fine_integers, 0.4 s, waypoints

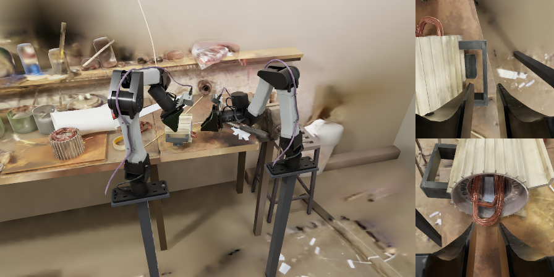R 278 0 84, 23 96 -15, 97 -23 -1, 24. L 224 130 135, -17 -54 -82, -96 28 1, 25. Camera -859 257 817, 80 -19 -57, -24 -97 0
27836,37,8372,-15079,-11740,-12813,2431,22379,13037,13486,15687,-20872,4712,2511

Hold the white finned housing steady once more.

27612,192,6814,-15724,-12056,-12509,896,22514,13014,11448,15895,-20748,4804,2560
